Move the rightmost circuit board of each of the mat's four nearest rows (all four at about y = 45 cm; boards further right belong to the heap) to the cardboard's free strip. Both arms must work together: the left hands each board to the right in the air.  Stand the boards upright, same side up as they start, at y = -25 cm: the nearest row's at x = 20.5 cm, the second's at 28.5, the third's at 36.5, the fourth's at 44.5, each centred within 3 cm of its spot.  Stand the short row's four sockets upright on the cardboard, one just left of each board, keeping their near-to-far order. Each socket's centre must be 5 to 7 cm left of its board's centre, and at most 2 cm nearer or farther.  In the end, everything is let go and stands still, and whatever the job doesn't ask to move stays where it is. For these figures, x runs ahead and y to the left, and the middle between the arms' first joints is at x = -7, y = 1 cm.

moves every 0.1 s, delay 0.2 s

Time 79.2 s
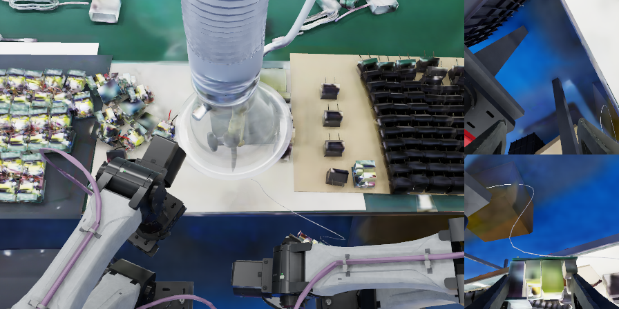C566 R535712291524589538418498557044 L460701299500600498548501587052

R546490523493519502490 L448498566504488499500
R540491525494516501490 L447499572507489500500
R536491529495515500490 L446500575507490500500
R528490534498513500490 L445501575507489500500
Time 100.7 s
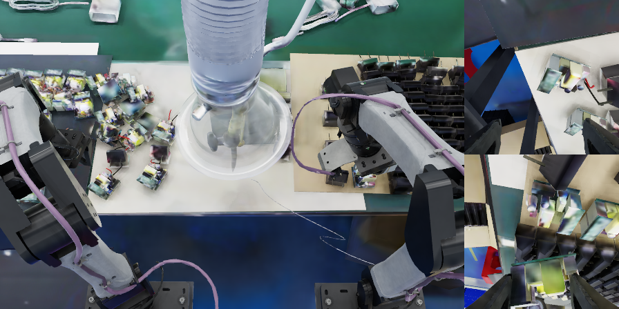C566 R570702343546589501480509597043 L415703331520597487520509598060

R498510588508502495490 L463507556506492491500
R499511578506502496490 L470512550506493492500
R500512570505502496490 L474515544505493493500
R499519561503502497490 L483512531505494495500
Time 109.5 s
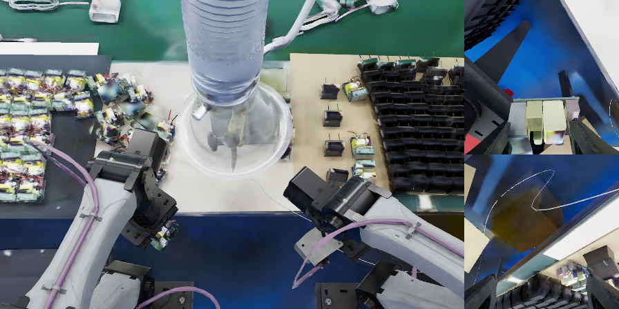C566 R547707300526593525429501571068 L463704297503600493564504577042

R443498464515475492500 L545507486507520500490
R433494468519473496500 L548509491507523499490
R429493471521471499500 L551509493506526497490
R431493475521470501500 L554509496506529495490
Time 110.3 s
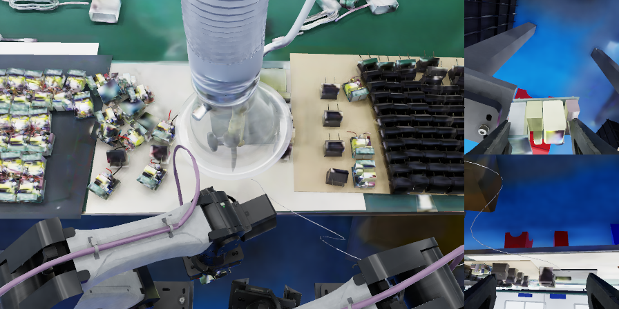C566 R510710275512579560401504515068 L487713285490599493595511530042

R489491501507491501500 L538497503504521491490
R494492502505495501500 L526494504504514492490
R496493501503496500500 L520492505504510493490
R497494501503496500500 L516491505504507493490
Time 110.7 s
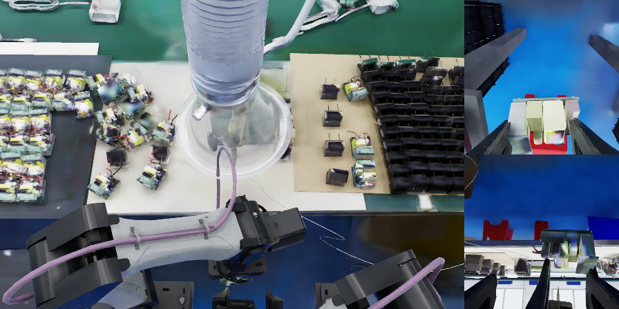C566 R504709273504574567400502504068 L497715284492600495599508509042

R497494500503496500500 L514492504504505493490
R498495500502497500500 L514492504503505494490
R499496500 L513492504503505494490
R500497501 L512492504503504494490
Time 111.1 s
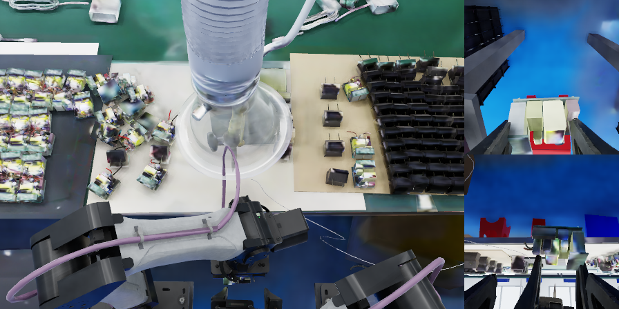C566 R503709273502573568400502501068 L498715285493600496600507505042

R501498501 L508494503502502496490
R501498501 L504496501502501497490
R502499501 L502497501
R501499500 L501498500
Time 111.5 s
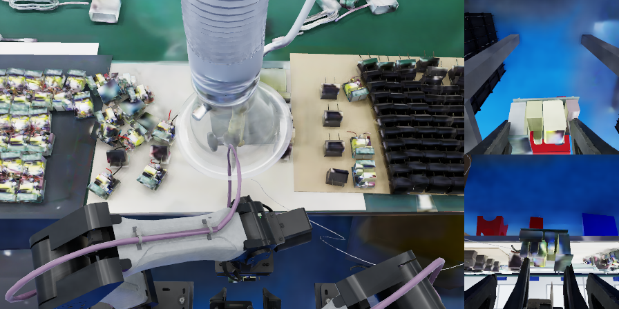C566 R502708273501572569400502500068 L501714286497600499600503501042

hold
hold
hold
hold
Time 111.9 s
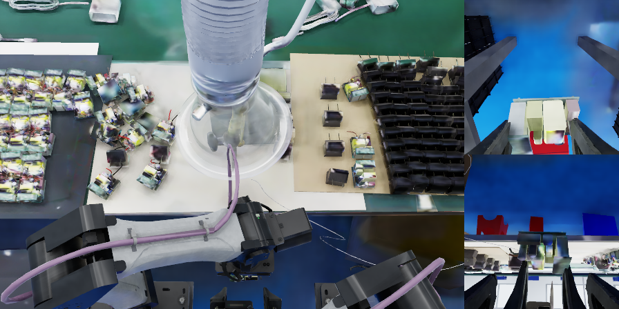C566 R503708273501572569400502500068 L502713286498600500600502501042

R499505506
R498511512
R498518518
R499524522
R498521518
R495517513
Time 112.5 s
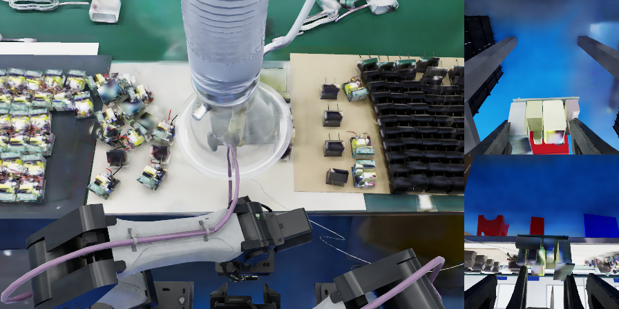C566 R503710276503572569400503500068 L502713286498600500600502501042

R494511507500499503500
R496508504
R498507503
R500506503
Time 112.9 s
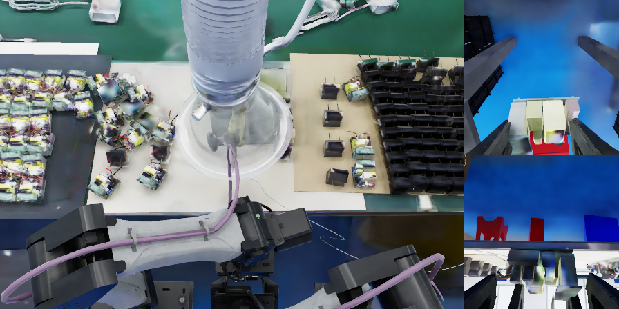C566 R502714280501573569400502500068 L502713286498600500600502501042

R501506503
R502506503
R502505503
R500503502
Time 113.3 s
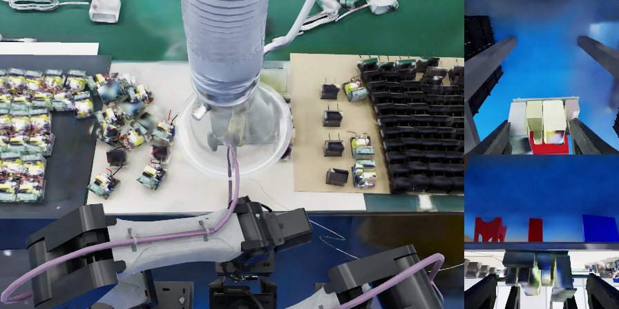C566 R502715280501573569400502500068 L502713286498600500600502501042

R500502501
hold
hold
hold
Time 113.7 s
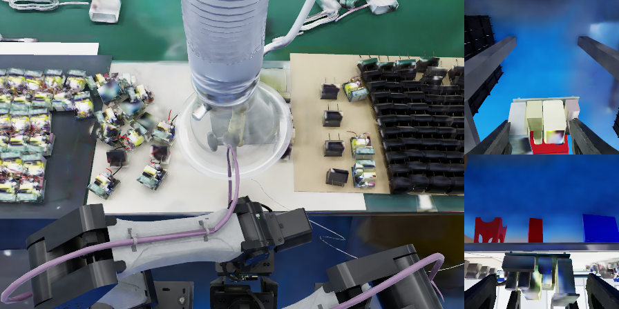C566 R502715280500573569400501500068 L502713286498600500600502501042

hold
R501501500500500499464
R501501500500500499464
R501501500500500499480
R501501500500500499490
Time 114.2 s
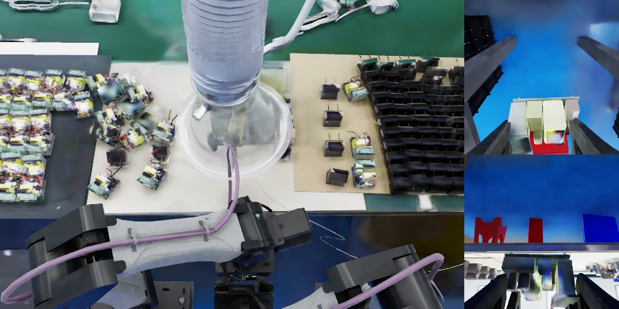C566 R502715280501573569400501500043 L502713286498600500600502501042

R501500500500500499490
R501500500500500499490
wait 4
L499500500499500500518
L499500500499500500518
L499500500499500500514
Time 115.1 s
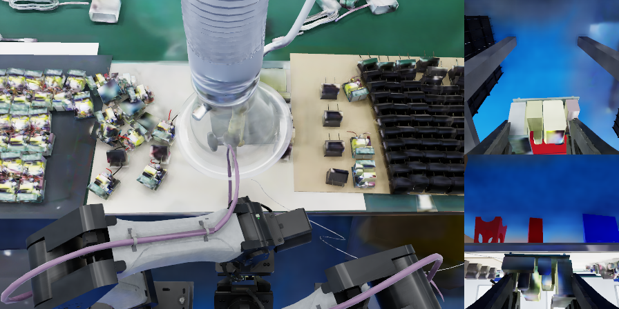C566 R502716280501572569400501500043 L502713286499600500600501501044

hold
hold
hold
L500493499
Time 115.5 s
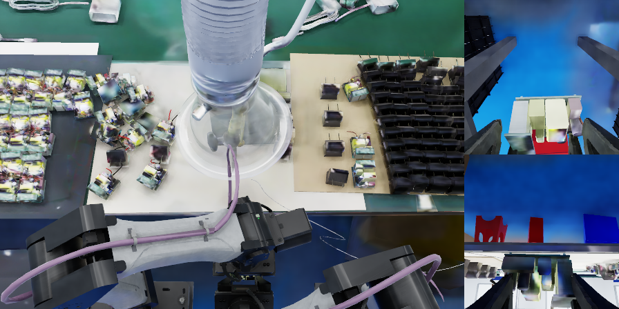C566 R502716281502572569400502500043 L502713286498600500600502501059

L500487499
R499502493 L493479501500497500500
R500504488 L489473503501494499500
R510504490497506501490 L478474505501488499500
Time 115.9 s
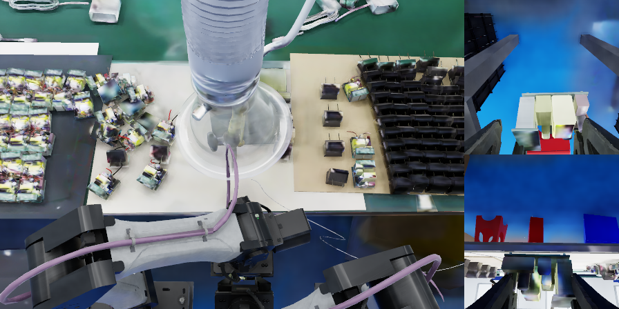C566 R502716281502572569400503500043 L500712285497600499600503501059

R519503493495511502490 L468478506501483499500
R540497506490521503490 L461482506500479501500
R559492516486529504490 L456487504499478502500
R574487524483537506490 L454490503499478504500
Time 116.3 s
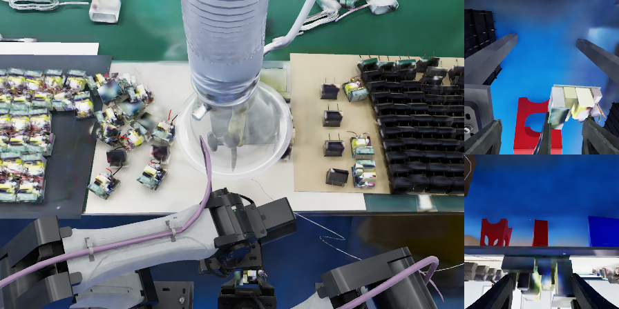C566 R505717279505574567400503505043 L494705286501600500599499512059

R578486525482540507490 L455490503499479503500
R579488524482540508490 L462492502498483503500
R579490523483539508490 L468493501498486503500
R572490523485535508490 L480497499498492504500
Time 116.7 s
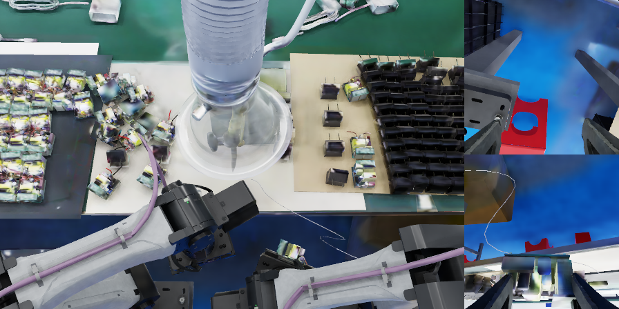C566 R527712289522584549409499542043 L481701288502600500594498534059

R565491524487530507490 L489500498498497503500
R554493526489525505490 L495501498
R547494530491521504490 L498501500
R534494536495517502490
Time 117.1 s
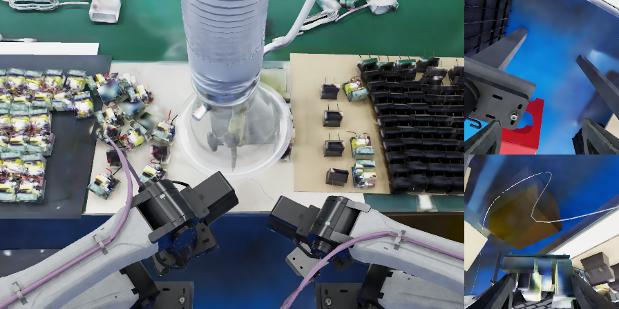C566 R551708300530592525441498580043 L475699288500600499590501543059

R522491546500514502490
R514490561504514500490
R513491572506516498490
R512493584507517497490
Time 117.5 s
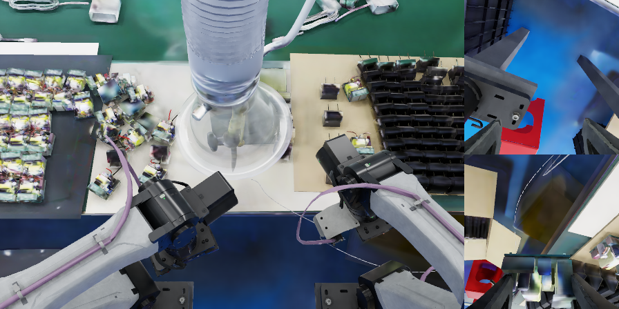C566 R566706312536593505467507594043 L475699288499600499590501543059

R510495589508516496490
R506497591508514496490
R504499590508512496490
R502500584507511496490
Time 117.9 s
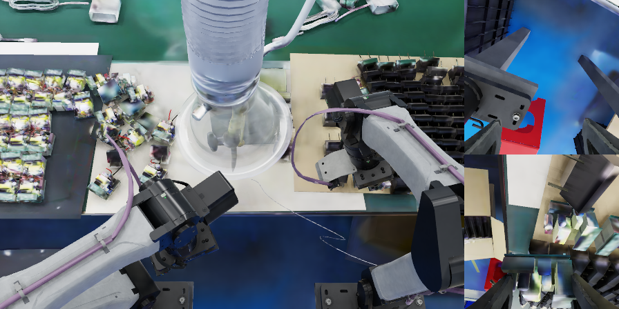C566 R568705337540592499484507599043 L475699288499600498590502543059

R502500576505511496490
R501506563503509497490
R501513554501508497490
R500518535500506498490
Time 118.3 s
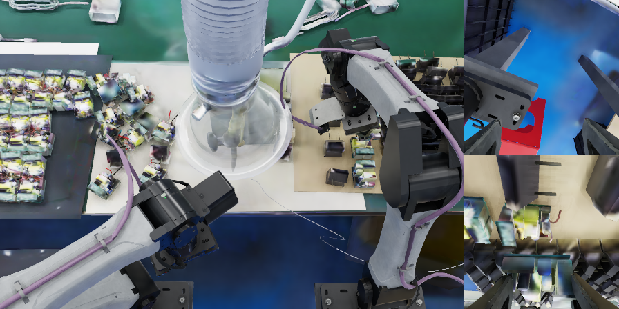C566 R567706365541591501494502600043 L475699288499600498590502543059

R500520524499504498490
R501513510500503498490
R501505507
R501500505502502498490
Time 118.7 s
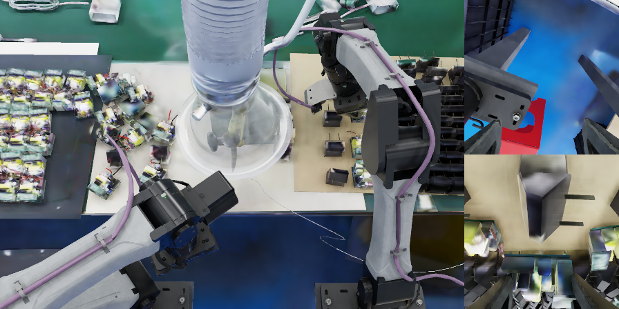C566 R566712374542591498497504600043 L475699288499600498590502543059

R501499506502501499490
R501499506503501499490
R501501505
R501501505
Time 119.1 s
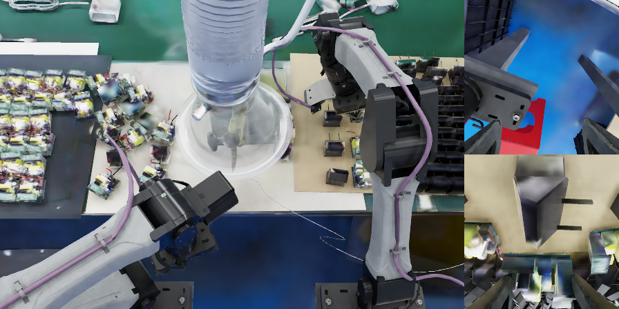C566 R566712374543590497498504600043 L475699288499600498590502543059

R501502504
R500502504
R500502503
R500502502
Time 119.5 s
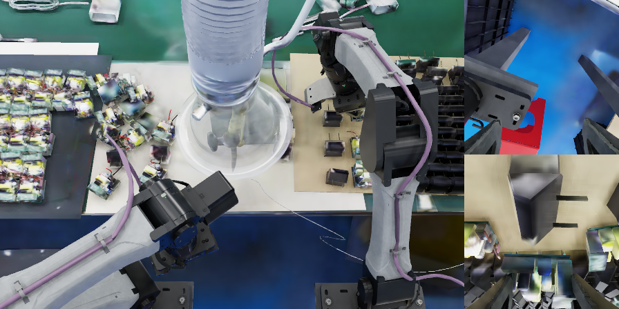C566 R567712375543590498498503600043 L475699288499600498590502543059

R500501501
hold
hold
hold
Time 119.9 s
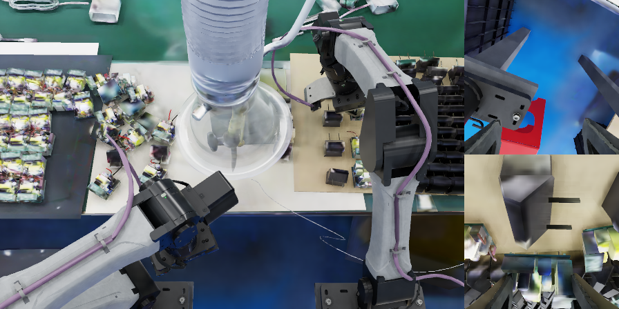C566 R567713376543590499499502600043 L475699288499600498590502543059

R500505498
R500510497
R500518496
R500524496
R500522498
R500519499
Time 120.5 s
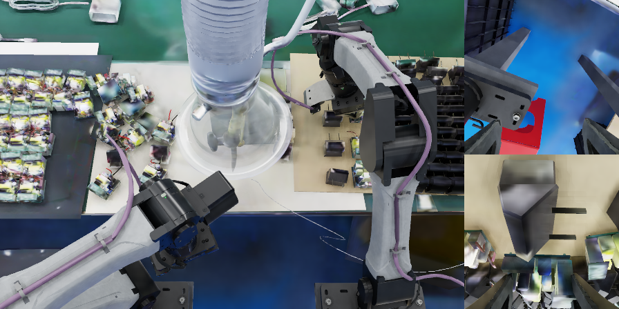C566 R567716375543590499499502600043 L475699288499600498590502543059

R500515500
R500512500
R500509499
R500507498
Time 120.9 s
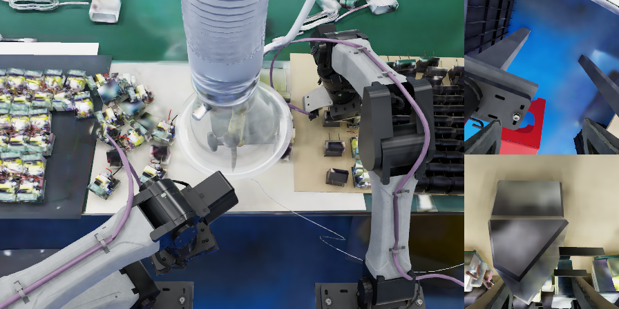C566 R567721375543590499499501600043 L475699288499600498590502543059

R500505497
R500505497
R500505497
R500505497
R500505497
R500505497
R500505497499500500514
R500505497499500500511
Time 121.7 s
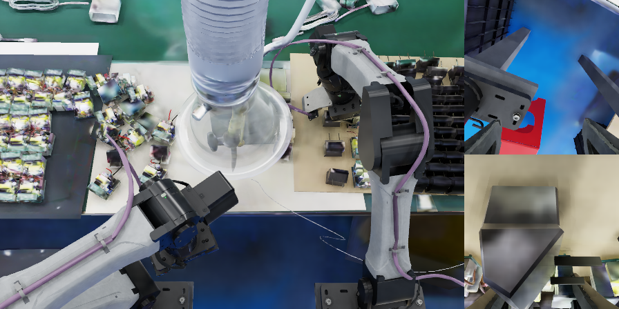C566 R567721375543590500499501600043 L475699288499600498590502543059

R500504497499500500508
hold
hold
hold
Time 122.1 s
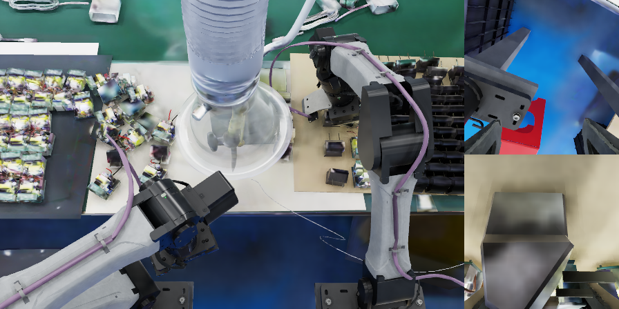C566 R567723375544590499499502600054 L475699288499600498590502543059

R501493499
R502486499
R505472499
R507459500
R511443498501500502500
R514432494501500504500
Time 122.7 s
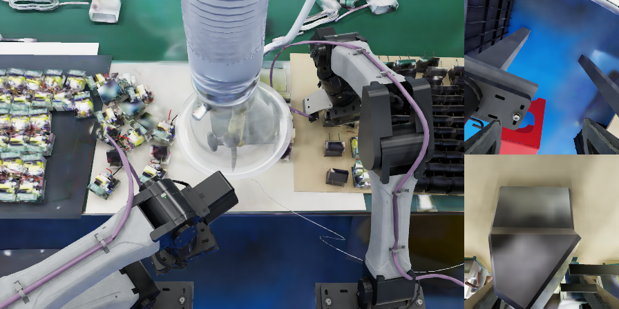C566 R567721374544590498499503600054 L475699288499600498590502543059

R520426482501499509500
R522424473501498515500
R522430466501497518500
R519437465500496519500
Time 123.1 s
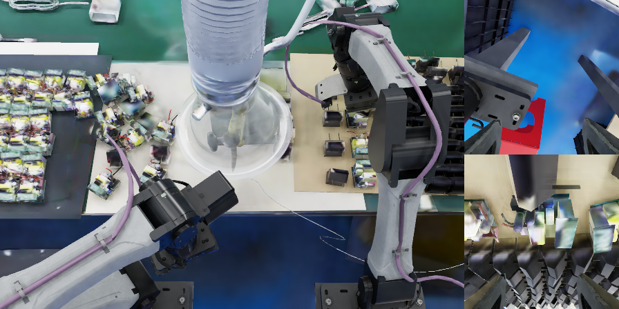C566 R573707374541591498502502600054 L475699288499600498590502543059

R509453472499495516500
R502464479499495514500
R495476487500495510500
R492481492501495507500
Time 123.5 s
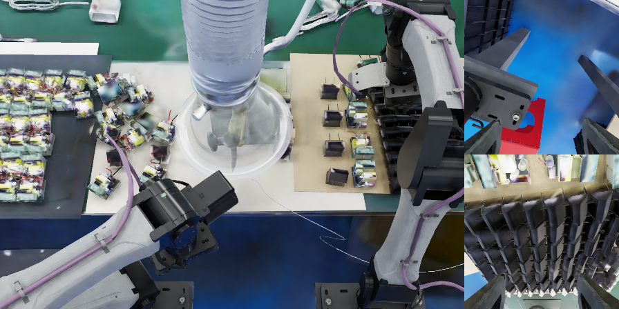C566 R584690365527596496504503600054 L475699288499600498590502543059

R491483495502496505500
R493482497503497503500
R494482498504497503500
R494482499504497502500
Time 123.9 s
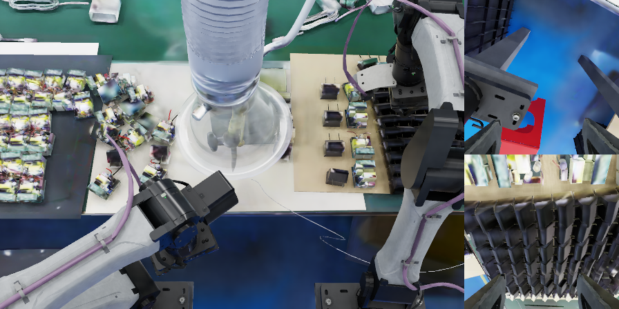C566 R583690363522597494502506600054 L475699288499600498590502543059

R495484500504498502500
R497489500503499501500
R498496499
R499502500
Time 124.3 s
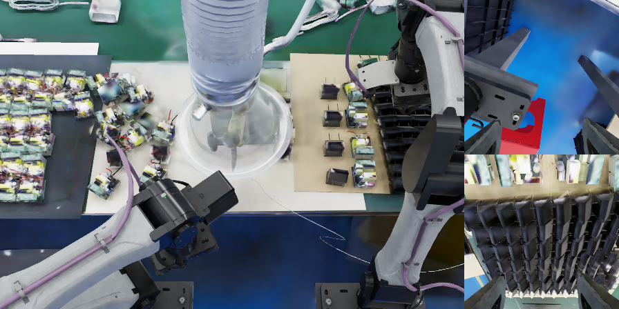C566 R583686363521598498500502600054 L475699288499600498590502543059

R499503500
R500503500
R500503500
R500503500
R500503500
R500503500
R500503500
R500503500
R500502501
hold
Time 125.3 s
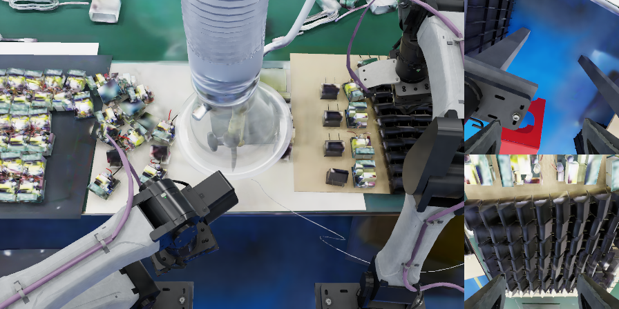C566 R582685362521598498500502600054 L475699288499600498590502543059

R500501502
hold
hold
hold
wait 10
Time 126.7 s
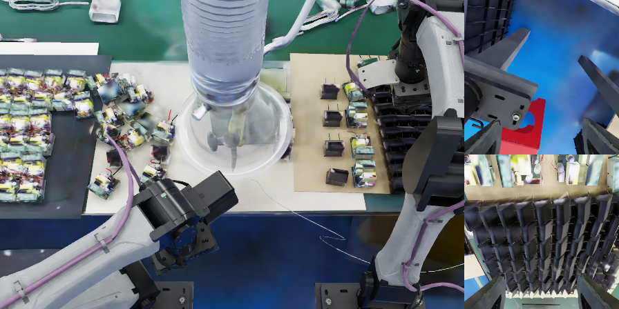C566 R582685363521598498500502600054 L475699288499600498590502543059

done
